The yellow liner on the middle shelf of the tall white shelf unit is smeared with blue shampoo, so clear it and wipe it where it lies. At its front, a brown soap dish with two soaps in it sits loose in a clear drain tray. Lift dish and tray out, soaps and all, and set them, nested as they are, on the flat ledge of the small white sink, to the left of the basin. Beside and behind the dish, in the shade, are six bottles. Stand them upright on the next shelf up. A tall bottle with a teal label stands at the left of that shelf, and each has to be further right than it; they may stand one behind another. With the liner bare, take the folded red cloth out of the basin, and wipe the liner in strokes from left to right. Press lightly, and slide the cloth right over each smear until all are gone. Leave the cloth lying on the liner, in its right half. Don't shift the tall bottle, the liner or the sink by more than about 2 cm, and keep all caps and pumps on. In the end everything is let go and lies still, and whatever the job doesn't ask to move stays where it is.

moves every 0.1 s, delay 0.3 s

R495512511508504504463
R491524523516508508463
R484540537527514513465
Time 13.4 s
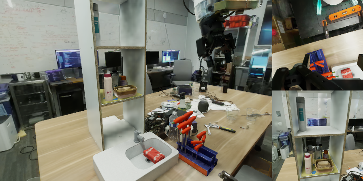C516 R569517370523594476408513463081e602452279

R480550543534519516475
R474553545538524516484
R470553544539527515493
R465549545538530511500
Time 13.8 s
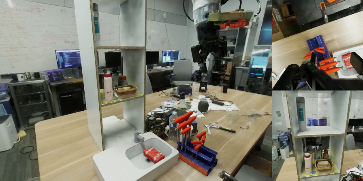C516 R566522379518598487406513469060e603452278

R463546547537532507500
R465539546533533503500
R472529535523525502500
R473524535519523501500
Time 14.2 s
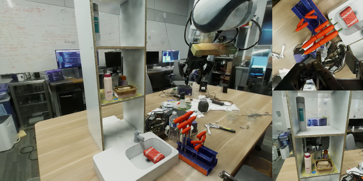C516 R555539398505596529400504503044e601453272

R477517532515519502500
R472515536516522501500
R472511533513519502500
R466513537514521501500
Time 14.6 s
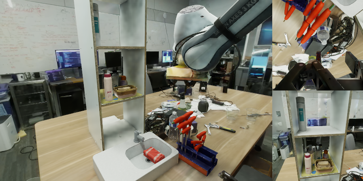C516 R546548407514586549404500527044e589452276

R470510534512520502500
R457510542512523506500
R445510549512527510500
R430508553506526518500
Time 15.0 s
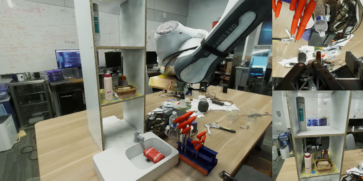C516 R538553415526576559412494547044e579452289

R420508555500523526500
R420504549490516534500
R424500541484510538500
R431493529481504539500
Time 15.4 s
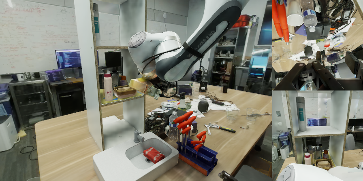C516 R523553425535571562426480564044e580453313

R434484519480499541500
R445481512482497536500
R455481509485496531500
R470488506490497520500
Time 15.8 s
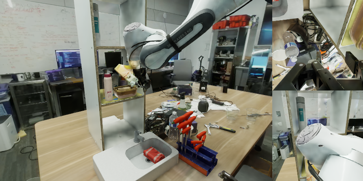C516 R504554436515585551442466574044e585461335

R481494502494498512500
R489498499496498506500
R493498497498498504500
R496497498498499502500
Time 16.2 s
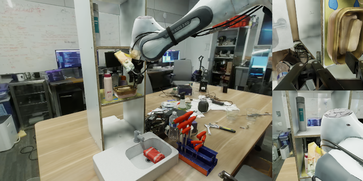C516 R490549441484591538453459578044e591465342

R498496499
R500497500
R501498500
hold
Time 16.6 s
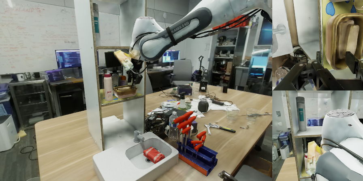C516 R487549440480591536454459579044e592466344

hold
hold
hold
R498508502
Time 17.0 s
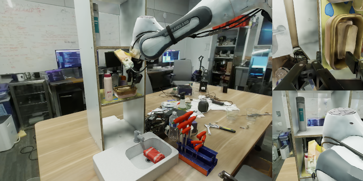C516 R487548440479591535454460579044e592467344

R496516505500499500500
R494523508
R492527511
R489528514
R488527516
R487527516503499500500
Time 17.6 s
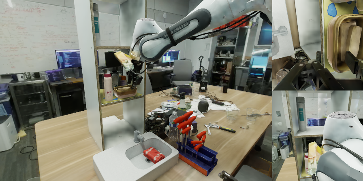C516 R487551440479592533454461579044e592468346

R487526516
R489519513
R492511510
R494505508503501501460
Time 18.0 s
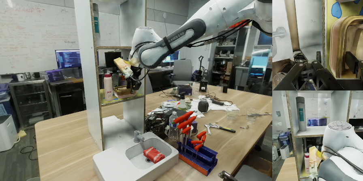C516 R486558443479592532452462579044e590471350

R495501507503502500460
R496501507503502500460
R497502506503501500468
R497504504502501500477
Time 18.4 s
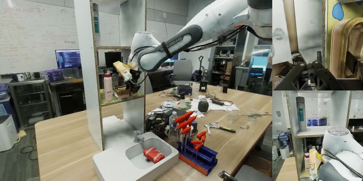C516 R484563444478592532451461578037e589474353

R499505501501501500486
R499503501500501500493
R500503500500500500493
R501492499499500499493
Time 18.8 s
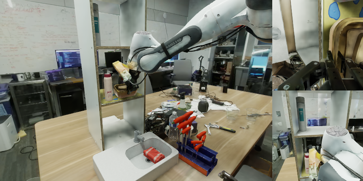C516 R483562446478592534452460578008e588475353

R501482499497500498493
R508477489495500496493
R513473479492500495493
R522475464491499494493
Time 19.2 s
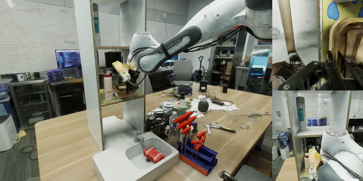C516 R483562446479591535452459578008e588474353

R532479454490498493493
R540485446492498493493
R545492442493498492493
R545496444495498492493
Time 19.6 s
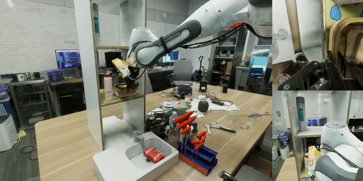C516 R484559442481594528453466581008e589473351

R543499448496498492493
R533498463498499494493
R523497477500499495493
R515496487501499496493
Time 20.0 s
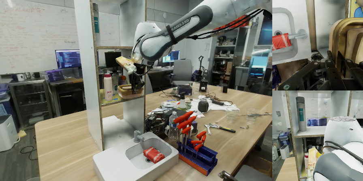C516 R493557428484597520451475583008e593465343

R509495491501498498493
R506494493
R505493494
R505493495
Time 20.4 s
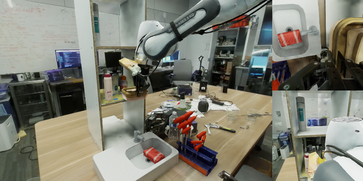C516 R498558423488598518451478584008e594461336

R503494496
R502496498
hold
hold
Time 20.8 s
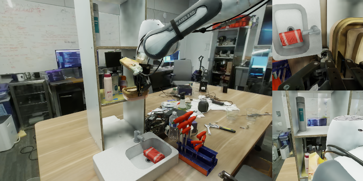C516 R499558421487598518449478583008e594460334

hold
R498501501
R498501501
R498501500
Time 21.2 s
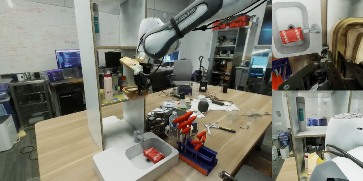C516 R500557421489597519449478583008e592458331

R498501500
R498501500
R498501500
R498501500
R498501500
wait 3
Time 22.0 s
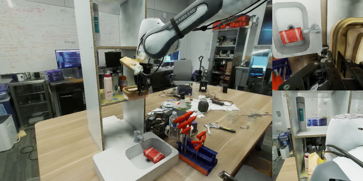C516 R500557421488597519449478583008e593459332

hold
R499498501
R496513496501491500493
R494527492501482499493
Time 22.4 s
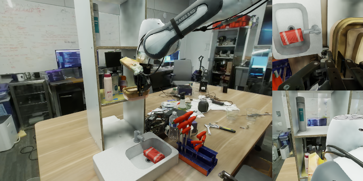C516 R500557421488598519449478583008e593459332

R491547485500472499493
R490562482500465499493
R488570480500461500493
R486573478499460500493
R483569476499459500493
